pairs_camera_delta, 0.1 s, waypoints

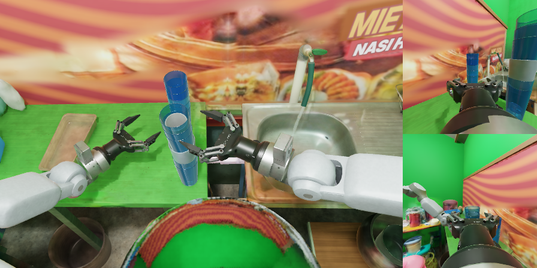R -26 -20 744, -87 -37 33, 49 -75 45, 96. L -164 -36 993, 70 -56 45, 72 54 -44, 101. Camera 936, -6 -58 -82

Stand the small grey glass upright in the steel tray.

R: position x=-15 y=-8 z=+6 rotation rx=-0.1 ry=+0.5 rz=+0.0 grip=-1 | L: position x=+1 y=-1 z=+0 rotation rx=+0.1 ry=+0.6 rz=+0.6 grip=+1
